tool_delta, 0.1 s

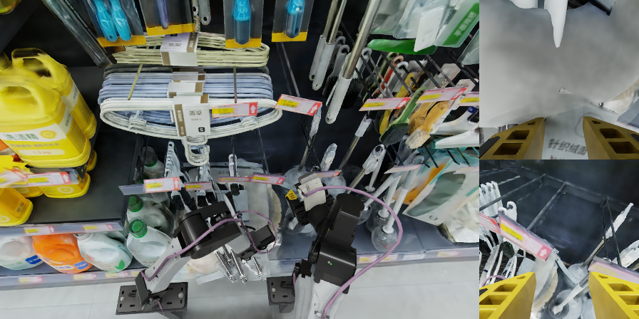R 167 660 363, -26 36 90, 90 -24 36, 46. L 44 1083 351, 11 93 35, 84 -28 47, 33. Camera 1245, 0 82 57, 100 0 0

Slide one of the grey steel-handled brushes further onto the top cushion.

R500500500500500500501 L513497457503509518509
